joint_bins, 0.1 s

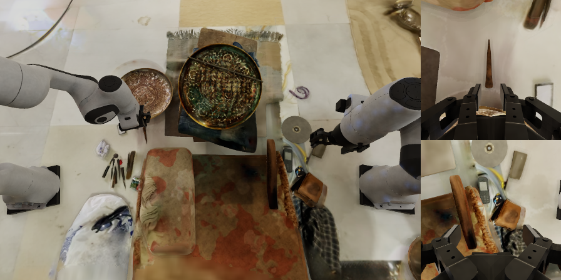R joints -1 -41 1 -153 0 113 46, 74 -382 322, 1 1 -100, -23 -97 -1, 85. L joints 23 16 -1 -140 0 156 65, 271 306 60, 0 0 -100, -24 97 0, 28. Camera -154 -23 1017, 34 1 -94, 0 -100 -1

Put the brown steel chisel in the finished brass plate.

128 128 128 128 128 128 128 255 128 128 128 128 128 127 128 84
